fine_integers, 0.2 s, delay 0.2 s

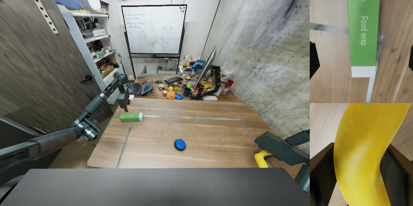R 259 -656 100, -8 11 -99, -82 -58 0, 34. L 606 237 181, -1 1 -100, 100 4 -1, 80. Base. Camera 106 0 721, 71 0 -70, 0 -100 -1
25948,-65602,9958,-27321,14131,1851,3363,60604,23720,18053,-21604,-22595,30,8000,0,0,0

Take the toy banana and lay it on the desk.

25695,-65379,11271,-27255,14123,2008,0,60945,23617,19341,-21711,-22681,-86,8000,-18,-9,-3
